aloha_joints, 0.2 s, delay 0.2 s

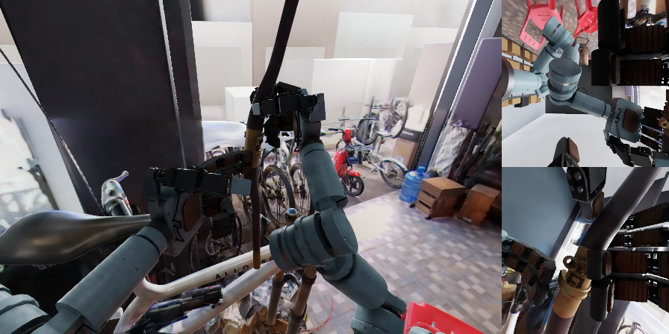R joints 149 -113 42 91 -62 -77 -56, 470 -134 1620, 30 95 1, -95 30 1, 24, tips -69 -78 102, -76 -115 113, -52 -122 110, -14 -81 61, 5 -92 53. L joints -134 -107 -47 120 9 -76 73, 334 -85 1516, -49 -87 6, 81 -48 -34, 143, tips -81 48 120, -116 207 91, -91 219 86, -12 82 60, 8 92 52. Torso joints 371. Base. Head -15 25. Camera 43 -13 1697, 87 -23 -44, -26 -96 -1
[-2.334, -1.864, -0.828, 2.101, 0.155, -1.320, 1.270, 0.97, -0.081, 0.048, 0.120, -0.116, 0.207, 0.091, -0.091, 0.219, 0.086, -0.012, 0.082, 0.060, 0.008, 0.092, 0.052, 2.605, -1.978, 0.735, 1.590, -1.089, -1.340, -0.986, 0.17, -0.069, -0.078, 0.102, -0.076, -0.115, 0.113, -0.052, -0.122, 0.110, -0.014, -0.081, 0.061, 0.005, -0.092, 0.053, 0.371, 0.000, 0.000, 0.000, -0.263, 0.440]

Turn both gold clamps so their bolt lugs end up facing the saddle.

[-2.334, -1.859, -0.830, 2.115, 0.147, -1.327, 1.271, 0.99, -0.080, 0.048, 0.120, -0.116, 0.206, 0.091, -0.091, 0.219, 0.086, -0.012, 0.082, 0.060, 0.008, 0.092, 0.053, 2.613, -1.974, 0.724, 1.587, -1.090, -1.349, -0.988, 0.00, -0.069, -0.078, 0.102, -0.076, -0.115, 0.113, -0.051, -0.122, 0.109, -0.014, -0.082, 0.062, 0.005, -0.092, 0.053, 0.371, 0.000, 0.000, 0.000, -0.262, 0.440]
